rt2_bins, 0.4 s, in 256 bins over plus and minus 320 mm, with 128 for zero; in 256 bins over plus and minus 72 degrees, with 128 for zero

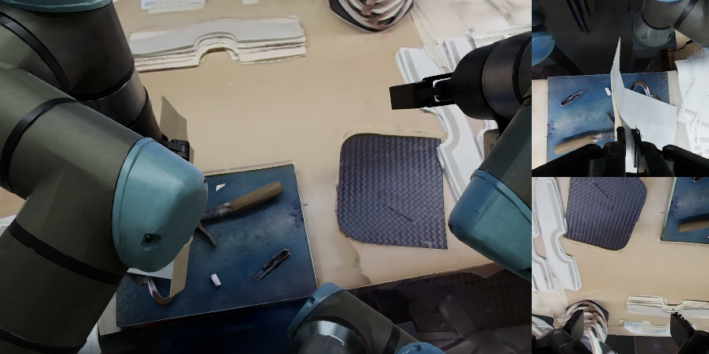R 370 -290 428, 49 0 -87, -2 100 -1, 88. L 324 97 362, -20 2 -98, 9 100 0, 9. Camera 114 -23 899, 35 -6 -94, -18 -98 0

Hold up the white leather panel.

0 128 128 128 128 128 128 0 130 150 149 128 128 128 255
